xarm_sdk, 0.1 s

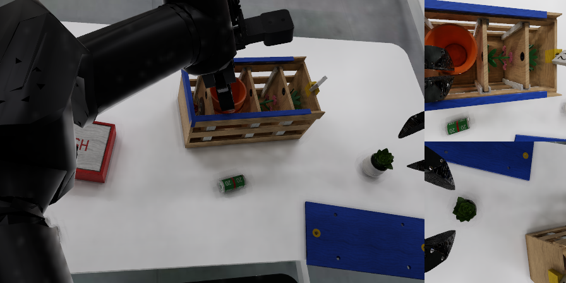R 427 -360 96, 3 40 -92, 100 -6 0, 67. L 538 25 110, -6 -35 -94, -100 -1 6, 6. Camera 151 209 735, 43 -20 -88, -10 -98 17
right.set_servo_cartesian([427.1, -359.5, 96.0, 179.9, -23.8, 86.6])
right.set_gripper_position(632)
left.set_servo_cartesian([538.4, 24.6, 110.2, 176.2, -20.3, -88.3])
left.set_gripper_position(58)

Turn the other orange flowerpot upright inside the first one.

right.set_servo_cartesian([426.9, -357.2, 95.3, 179.9, -23.9, 86.8])
right.set_gripper_position(631)
left.set_servo_cartesian([538.3, 21.7, 106.5, 176.1, -20.7, -88.4])
left.set_gripper_position(0)
